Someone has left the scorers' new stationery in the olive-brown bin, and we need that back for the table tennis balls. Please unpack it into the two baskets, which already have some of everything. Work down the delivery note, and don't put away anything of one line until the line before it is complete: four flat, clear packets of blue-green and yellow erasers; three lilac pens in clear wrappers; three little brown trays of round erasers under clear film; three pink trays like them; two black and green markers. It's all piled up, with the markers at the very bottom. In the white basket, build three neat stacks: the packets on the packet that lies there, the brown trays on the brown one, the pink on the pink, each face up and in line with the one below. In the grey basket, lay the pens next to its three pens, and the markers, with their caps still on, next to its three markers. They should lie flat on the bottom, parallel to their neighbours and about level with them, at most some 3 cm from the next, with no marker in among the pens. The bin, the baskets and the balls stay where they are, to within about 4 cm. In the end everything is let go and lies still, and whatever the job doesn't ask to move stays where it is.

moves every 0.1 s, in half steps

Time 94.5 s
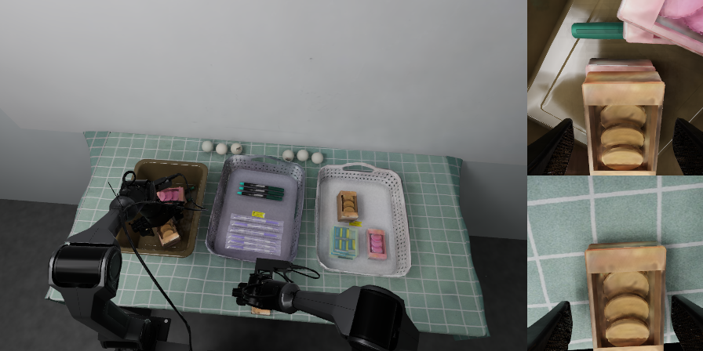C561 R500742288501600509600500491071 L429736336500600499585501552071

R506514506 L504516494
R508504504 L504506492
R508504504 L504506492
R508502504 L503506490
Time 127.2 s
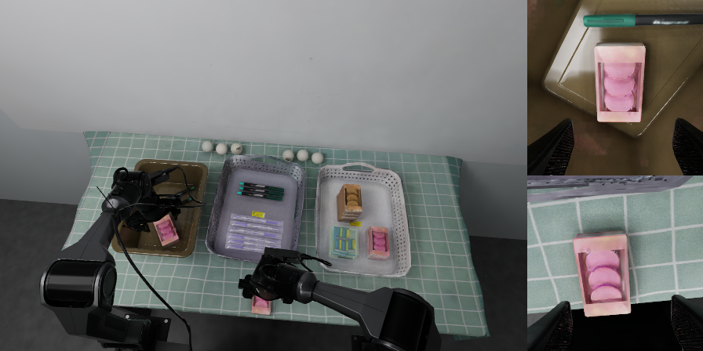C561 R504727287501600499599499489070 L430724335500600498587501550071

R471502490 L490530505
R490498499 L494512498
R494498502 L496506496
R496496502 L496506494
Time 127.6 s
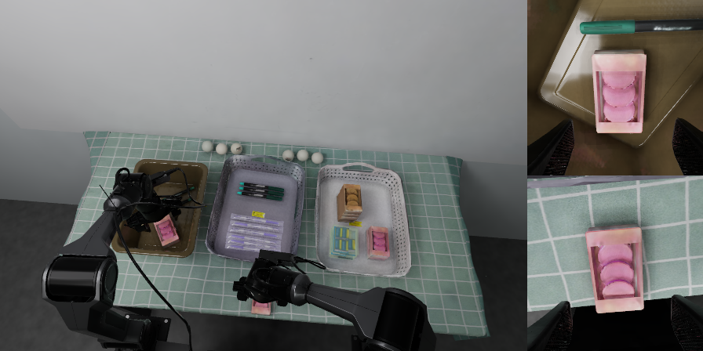C561 R501728286500600500599500488070 L429726336500600499587501549071

R496496502 L498506494
R496496502 L498504494
hold
hold
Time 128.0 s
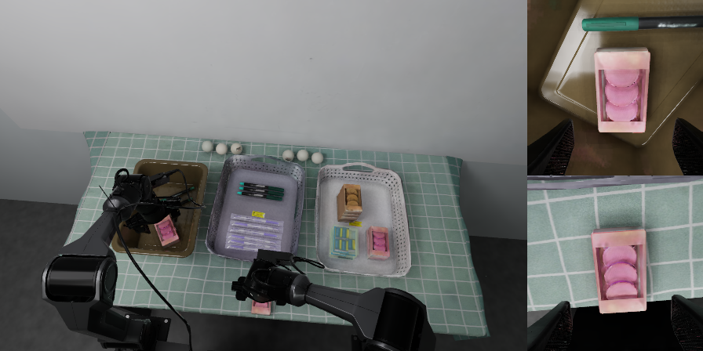C561 R501727287500600501599500490070 L429727335500600498587501549071

hold
hold
R504528504498498498500 L498528504
R507558510 L498556508
R505574512 L498572508
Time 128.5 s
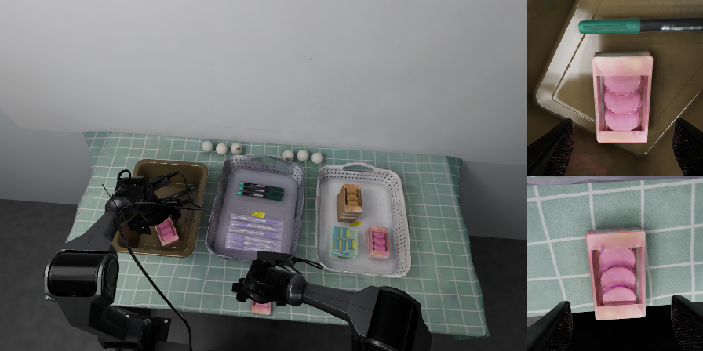C561 R501732287502600500600498490070 L429732335500600499587501549071

R503578512 L498574506
R503564510 L498560506
R502554506 L500548506
R502532506 L500530504
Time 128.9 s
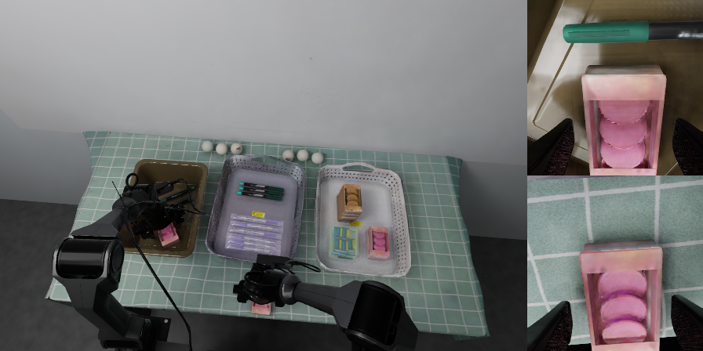C561 R501742288501600500600499491071 L428742336500600499587501549071

R504516504 L500514502
R504506504 L500504500
R506506504
R506504504
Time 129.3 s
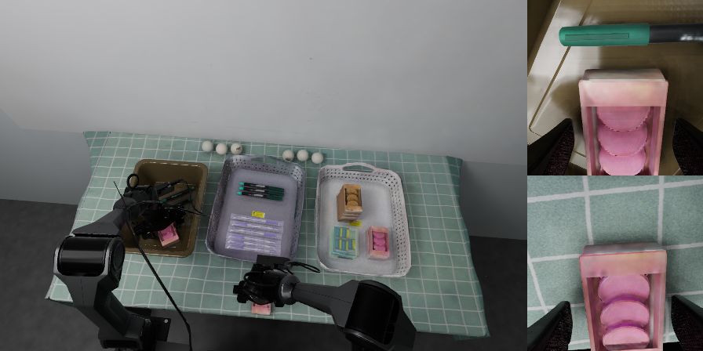C561 R501743288501600500600499491071 L428743336500600499587500549071

R506504504
R504504504
hold
hold
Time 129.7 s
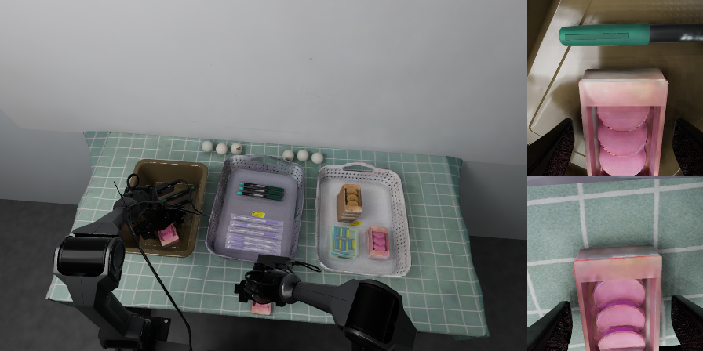C561 R502743288501600500600499491071 L428743336500600499587501549071

hold
hold
R500500500500498500467 L500502500500500500467
R502500500500498500467 L500500500500500500467
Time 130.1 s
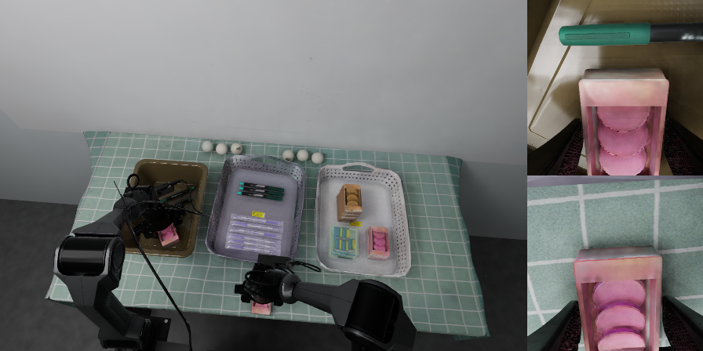C561 R502744288501600500600499491054 L428743336500600499587501549054

R500500500500500500481 L500500500500500500481
R500500500500500500488 L500500500500500500489
R500500500500500500488 L500500500500500500489
R500500500500500500488 L500500500500500500489
R502468500500498502490 L500470500500498500490
R504438500502494502490 L502438498
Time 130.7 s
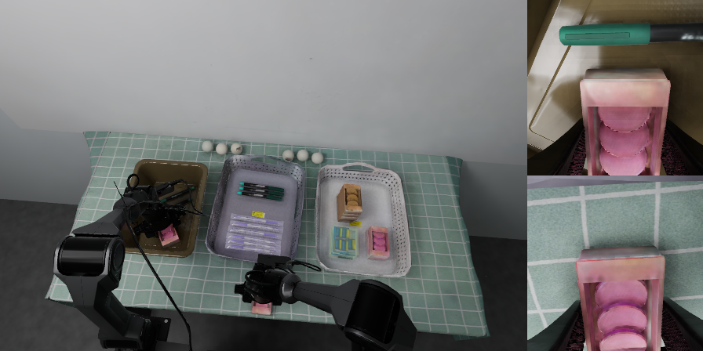C561 R502742288501600500600499492051 L429742336500600499587501549050

R521390509502486504490 L510388493500494500490
R539354518502480504490 L519350487500492500490
R578360537504480504490 L552352463500502500490
R611382547502484502490 L583370441500514502490
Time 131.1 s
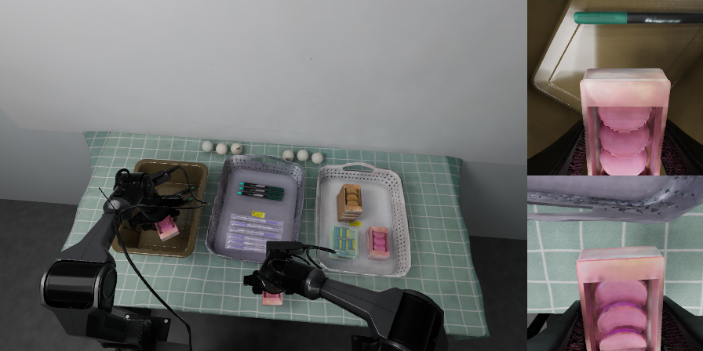C561 R510723293499600503600501501051 L434721334502600500586499550050

R640422558502492500490 L613412419498528502490
R654452559 L627440408498536502490
R660478560500498498490 L634468406500542502490
R658492560500500500490 L634484402498544502490
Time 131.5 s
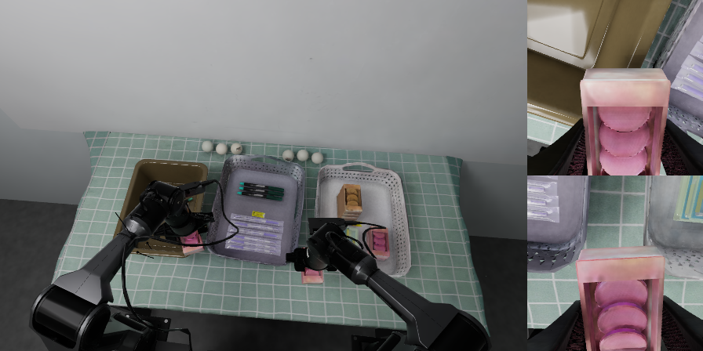C561 R536715305500600503600500502051 L457712320502600500595498530050

R656504563500504500490 L636500399498542504490
R652512563500506500490 L634506402500540504490
R648520565500508500490 L634518406500538502490
R647528569500508502490 L637526413502536502490
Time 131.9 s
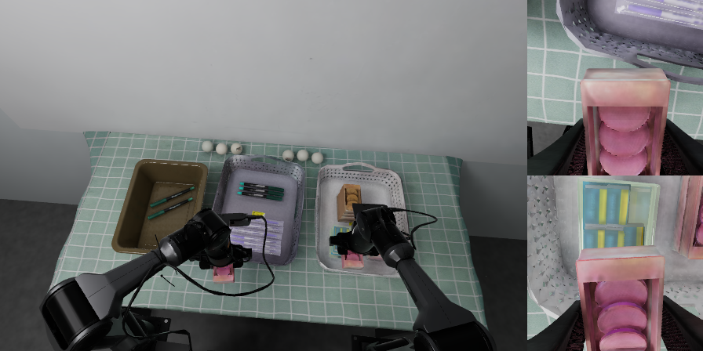C561 R563719315502600501600498496051 L479715303499600496600501506050

R630536564500510502490 L635546422504530500490
R616536565502510502490 L634564428506524498490
R588534555504508502490 L601584450506514498490
R565532546504506502490 L572598470506504496490
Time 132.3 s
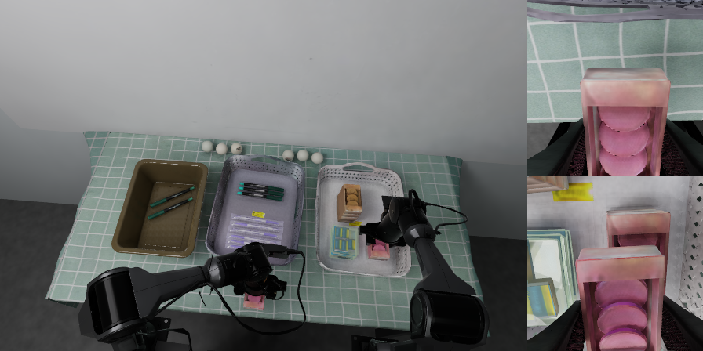C561 R583726323502600498599498490051 L498727290498600497600501493050

R538530534 L541590489
R522528527 L520580497
R507516520 L510558499
R501504514 L508546502
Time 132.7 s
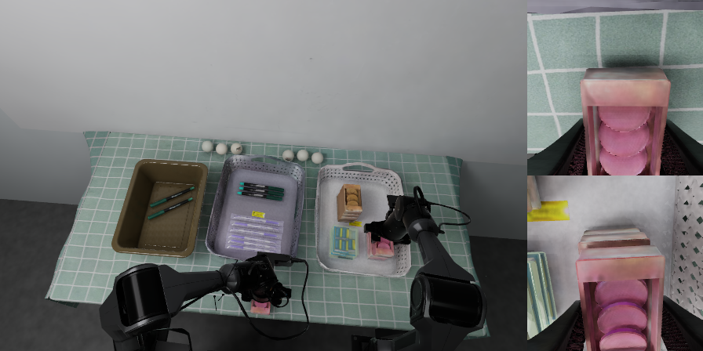C561 R587731326502600499599498490051 L501740290499600498600501494050

R499498510 L506524502
R496496506 L504510500
R496496506
R496496506
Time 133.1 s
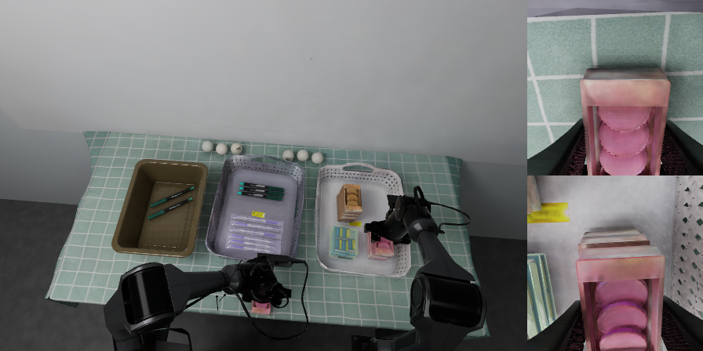C561 R587731326502600499599498489051 L501743290500600498600500494050

R496496506
R498498506
R500498506
R500496504
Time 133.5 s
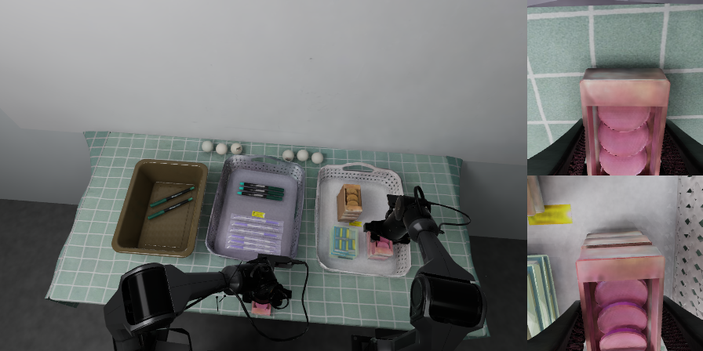C561 R587731326501600500599499489051 L502743290500600499600500494050

hold
hold
hold
hold
hold
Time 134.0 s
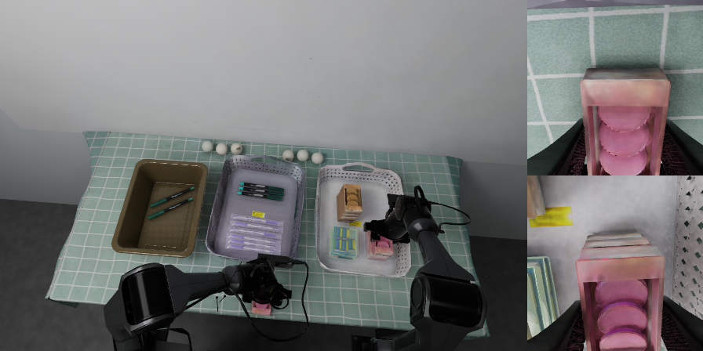C561 R587731327501600500599499489051 L502743290500600499600500493050

R500500500500500500514 L502500500500500500514
R500500500500500500512 L502500500500500500513
R500500500500500500507 L502500500500500500508
L502498502
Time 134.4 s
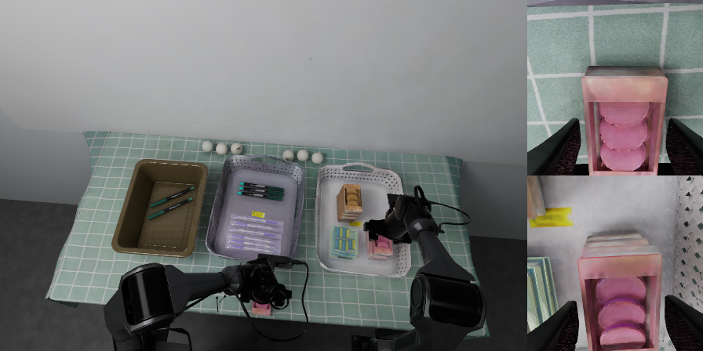C561 R587731327501600500599499489061 L502743290500600499600500493061

hold
hold
R488476493 L496468504
R475452488 L492438506500502500500
R430444466500496500510 L462406528498514500484
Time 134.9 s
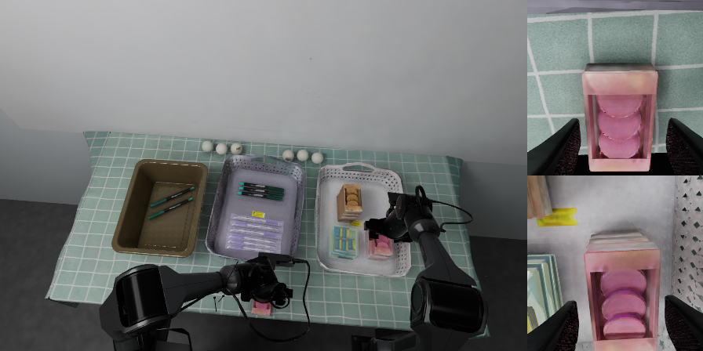C561 R585727326501600502599499490063 L502737290501600499600499492058

R388448445498492502510 L427392551498524500484
R355468427496492502506 L393406577498534498491
R347484417494496500500 L375424586498540496500
R344496413 L365448590498546494500
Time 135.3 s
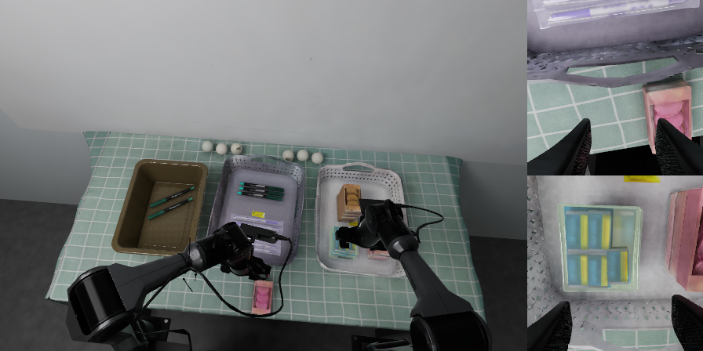C561 R561720317500600502600501495071 L486722305504600501597496475046

R346502413496504498500 L361462587498550494500
R350506415498508498500 L361474587500554494500
R352508415498508498500 L363478587502558492500
R353512417498510498500 L363484589505558492500
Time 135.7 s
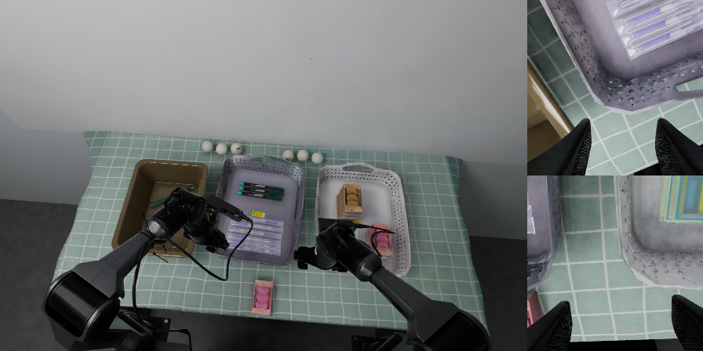C561 R534721303499600501600501494071 L463717322507600500586494449046

R353514421498510496500 L367484592509560491500
R353520427500508496500 L370490596512558493500
R357522431500506496500 L372498596512556495500
R384528443 L374506596512548495500
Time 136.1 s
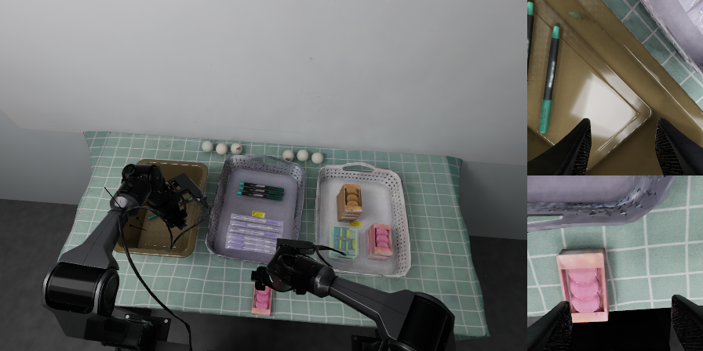C561 R509723291500600500600500491071 L440716339510599506566497425046

R411534455 L378512594510542495500
R452526475 L406528574508532496500
R479516489 L435540552504524496500
R496506498 L470532528502514496500
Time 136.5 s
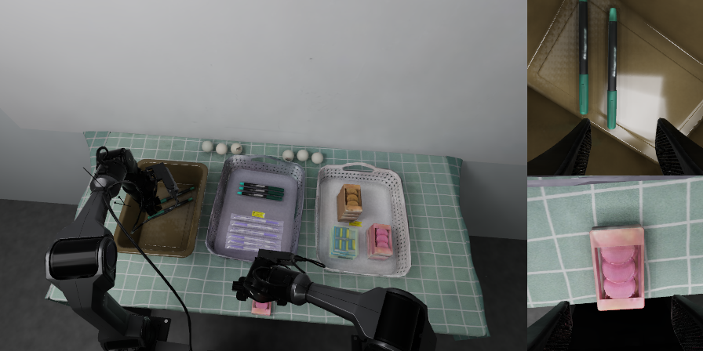C561 R501727286500600499599500489071 L425721350512599506552499414046

R498504500 L491516515502506496500
R500504500 L500502508
R500504500 L502500506
L502500506
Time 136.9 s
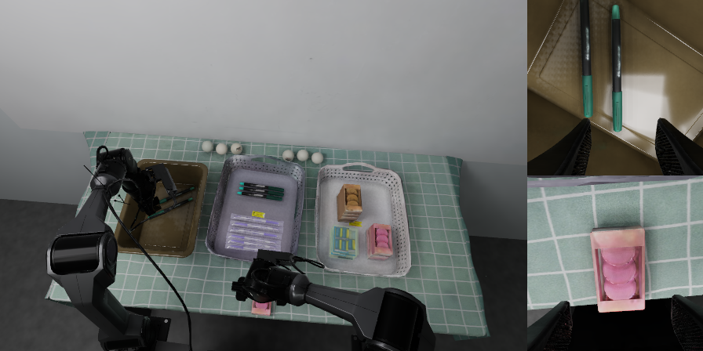C561 R501727287501600500599499490071 L424722351513599506550499413046

L502500506
L502500504
hold
hold
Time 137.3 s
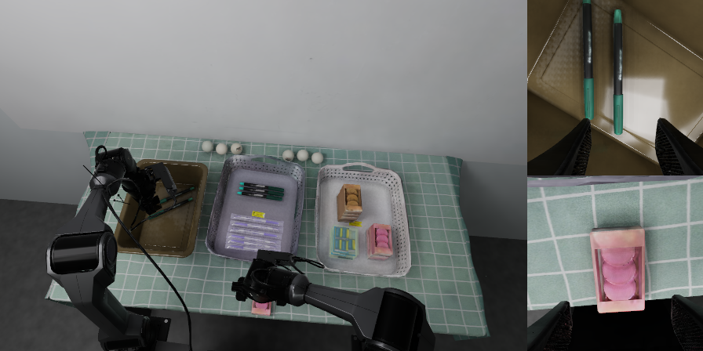C561 R501727287501600500599499490071 L425722352514599507551499414046

hold
hold
R502528506
R505556510
R507574512500498500500
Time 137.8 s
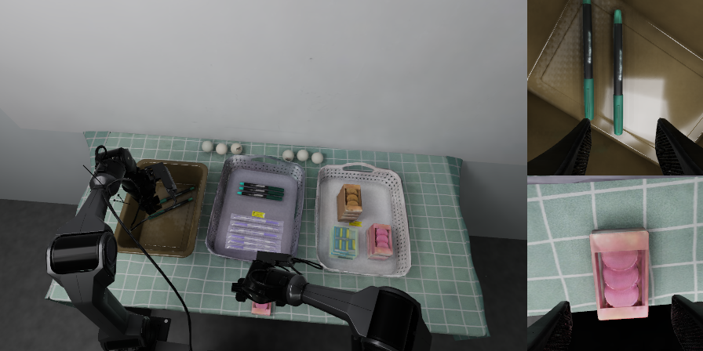C561 R501732287501600500599499490071 L425722352514599507551499414046

R509578509
R506566508
R506554506
R506532504
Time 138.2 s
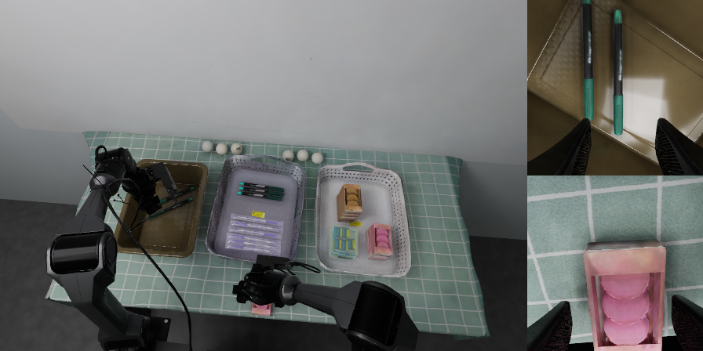C561 R500742287500600501600500490071 L425722352514599507551499414046

R508516504
R510506503
R512504503
R512504501
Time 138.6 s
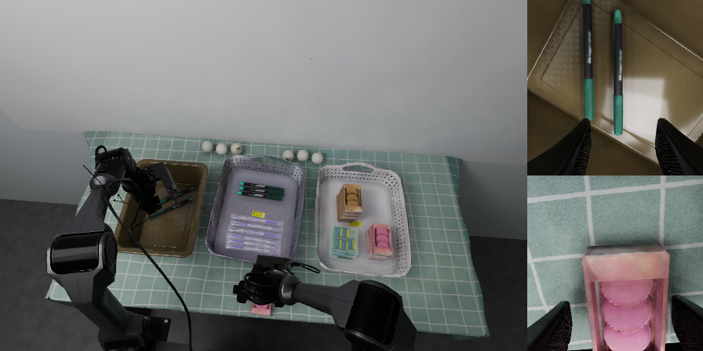C561 R501743288500600501600500490071 L425722352514599507551499414046

R508504502
R504502500
hold
hold
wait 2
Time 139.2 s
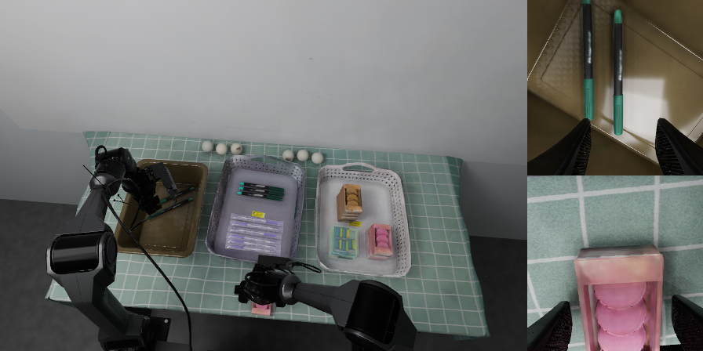C561 R502744288501600500600499491071 L425722352514599507551499414046

R500500500500500500466
R500500500500500500466
R500500500500500500480
R500500500500500500488
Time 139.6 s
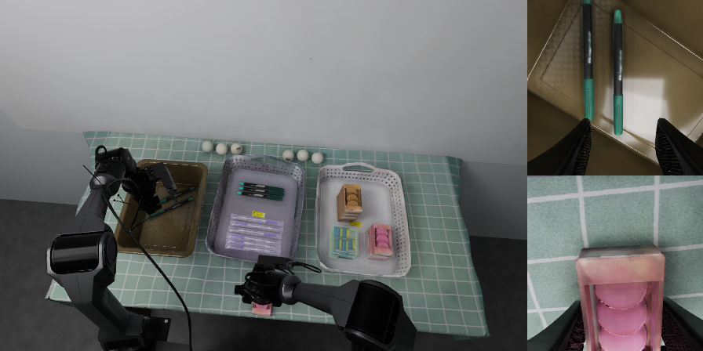C561 R502744288501600500600499491051 L425722352514599507551499414046

R500500500500500500488
R500500500500500500488
R502468500500498502490
R504436502502494504490
R521390509504486506490
R537356518504480506490
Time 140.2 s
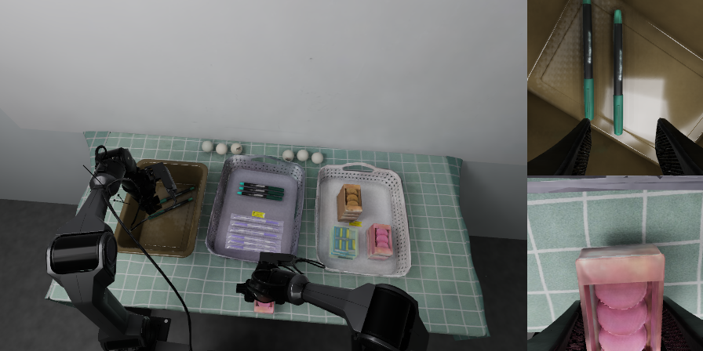C561 R504734289499600502600501495051 L425722352514599507551499414046

R576360535506480506490
R609378549506484506490
R636414558506490504490
R652442561506492500490
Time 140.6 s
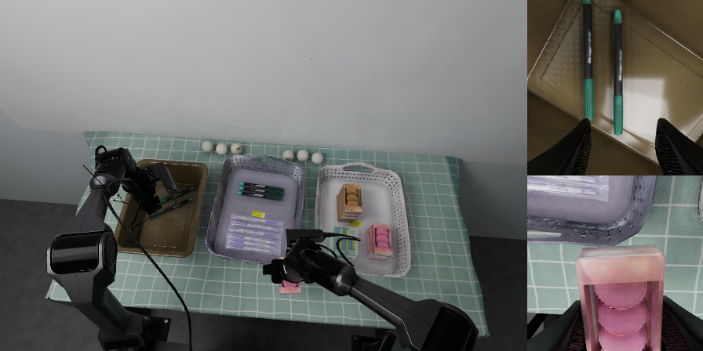C561 R522715298496600506600504503051 L425722352514599507551499414046

R656468561504496498490
R656482561504500498490
R656496561500504496490
R654504561498506496490
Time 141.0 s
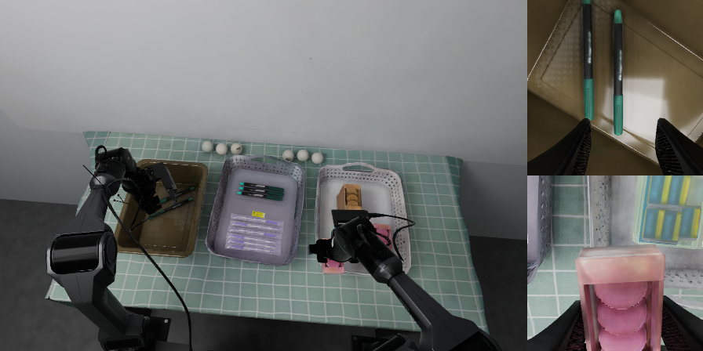C561 R549713310499600508600501500051 L425722352514599507551499414046

R652512563496508496490
R650520565494510498490
R634528562492512500490
R618528563496512502490
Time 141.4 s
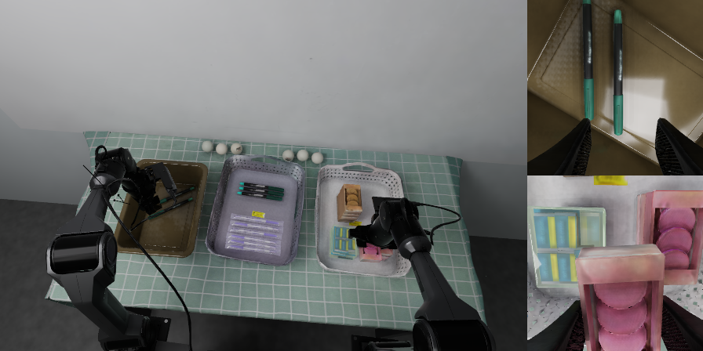C561 R575717319502600501600498493051 L425722352514599507551499414046

R587530553498510502490
R567530544500506502490
R538528532
R522528525
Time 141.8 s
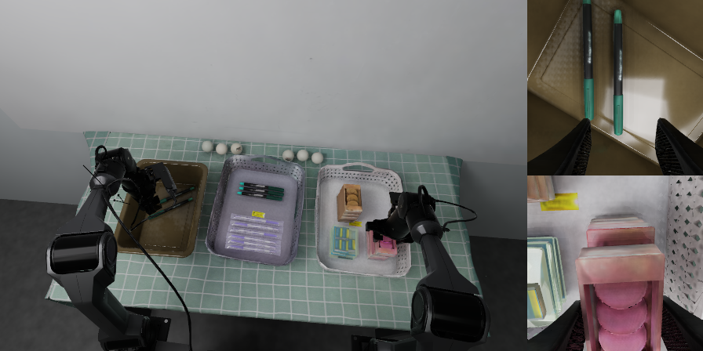C561 R586724324502600499599497490051 L425722352514599507551499414046

R507516520
R501506514
R496500508
R496500506
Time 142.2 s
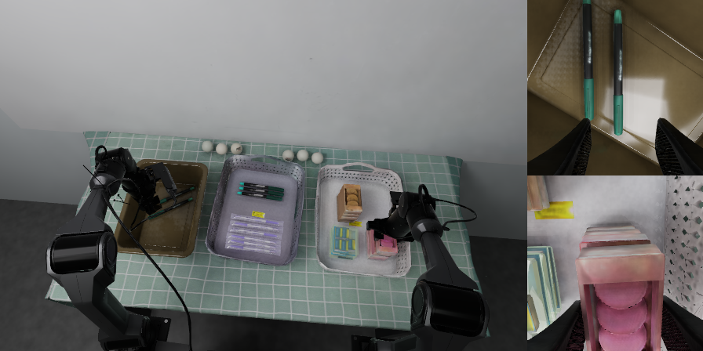C561 R587725325503600500600497490051 L425722352514599507551499414046

R496500506
R496500506
R496498506
R498498504
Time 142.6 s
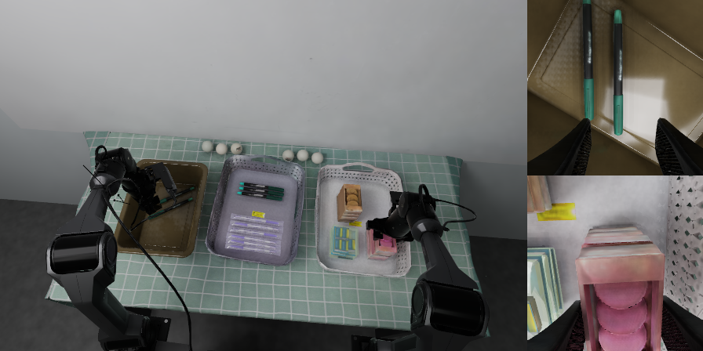C561 R587725326501600500599499490051 L425722352514599507551499414046

R500498504
R500498504
R500498504
hold
hold
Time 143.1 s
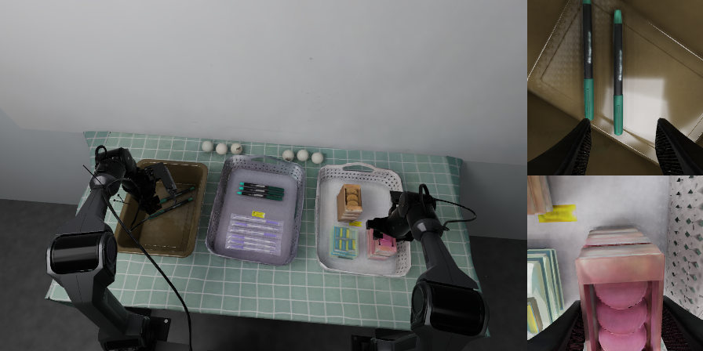C561 R587725326501600500599499490051 L425722352514599507551499414046

hold
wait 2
R500500500500500500514 L510524507500502500483
R500500500500500500512 L519548515500502500483
R491472489502500500508 L527574518500500500491
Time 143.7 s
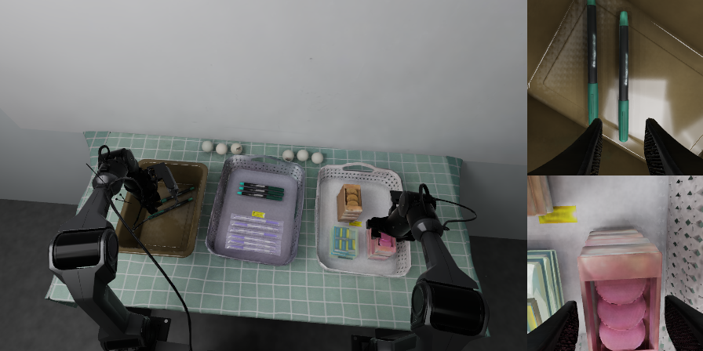C561 R587725326501600501599499490061 L425726354514599508551500414029

R485446479506500500500 L535590516
R467428456540496496500 L531584510
R454426437572494492500 L522574507
R446440429594492492500 L514556503
